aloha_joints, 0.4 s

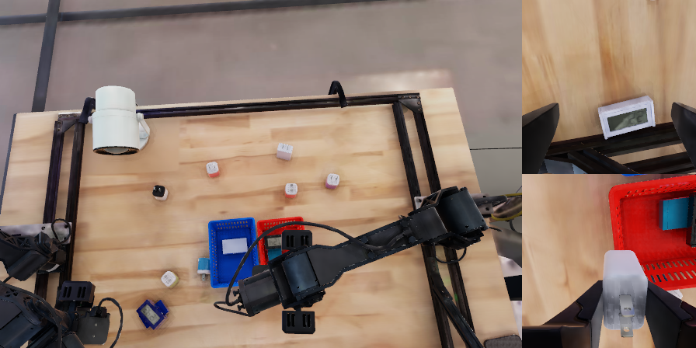R joints 16 116 100 -76 0 21, -103 -99 119, 1 -2 -100, 100 -9 1, 25. L joints -51 73 42 -55 9 -46, -172 358 70, -15 6 -99, -98 8 16, 78. Camera -152 -25 942, 33 -2 -94, -8 -100 0
[-0.886, 1.275, 0.734, -0.961, 0.156, -0.808, 0.98, 0.276, 2.019, 1.745, -1.328, -0.004, 0.362, 0.32]

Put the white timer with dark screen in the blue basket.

[-0.945, 1.383, 0.798, -1.024, 0.194, -0.961, 0.99, 0.214, 2.079, 1.824, -1.355, 0.000, 0.246, 0.00]
